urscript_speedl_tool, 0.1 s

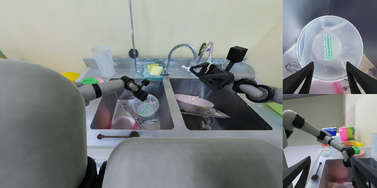R 212 187 292, -97 -22 -4, -6 9 99, 71. L 11 506 460, 36 86 36, 74 -3 -67, 58. Base. Camera 463, 0 72 70, 100 0 0

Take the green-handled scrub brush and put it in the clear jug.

speedl(in_tool([0.000, 0.000, 0.000, 0.00, 0.00, 0.00]), a=5) # right
rq_move(52) # right
speedl(in_tool([0.038, -0.023, -0.020, 0.05, 0.07, 0.00]), a=5) # left
rq_move(91) # left
set_base([0.000, 0.000, 0.00])
